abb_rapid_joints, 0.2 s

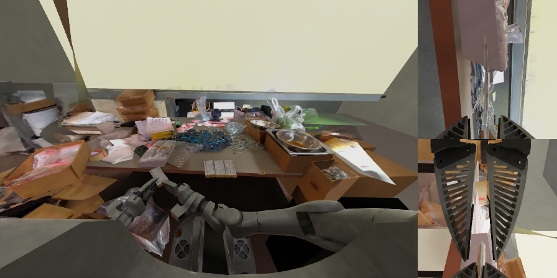R joints -51 -26 -96 -89 -46 -18 -27, 184 263 41, 52 86 0, 0 0 100, 4. L joints 113 0 -39 -96 -83 56 -29, 193 311 40, 94 -33 0, 0 0 100, 25. Base. Camera -237 23 564, 86 0 -51, 0 -100 0
T_ROB_R: MoveAbsJ [-51.0,-25.6,-95.6,-88.6,-46.3,-18.4,-26.8], vmax, fine, tool0;
T_ROB_R: g_MoveTo 3.8;
T_ROB_L: MoveAbsJ [112.5,0.3,-38.7,-95.9,-83.4,55.9,-29.3], vmax, fine, tool0;
T_ROB_L: g_MoveTo 25.1;
Set_base [0.0,0.0,0.0];

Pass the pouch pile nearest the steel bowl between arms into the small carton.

T_ROB_R: g_MoveTo 1.9;
T_ROB_L: MoveAbsJ [109.8,-0.1,-37.6,-95.2,-83.2,55.2,-27.3], vmax, fine, tool0;
T_ROB_L: g_MoveTo 26.1;
